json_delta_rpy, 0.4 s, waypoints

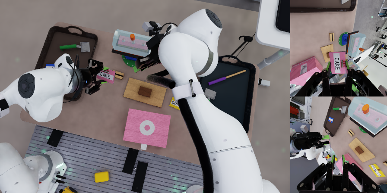R 504 13 301, -27 57 -78, 52 -59 -61, 31. L 463 158 242, 47 -37 -80, 86 -1 51, 54. Camera 232 -73 1048, 21 5 -98, 22 -98 0

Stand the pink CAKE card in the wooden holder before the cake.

{"right": {"position": {"x": -9.6, "y": 19.8, "z": -6.8}, "rotation": {"roll": 3.5, "pitch": 2.7, "yaw": 5.9}, "grip": 0.32}, "left": {"position": {"x": -4.5, "y": -23.2, "z": -0.9}, "rotation": {"roll": -1.9, "pitch": -3.3, "yaw": -0.5}, "grip": 0.16}}
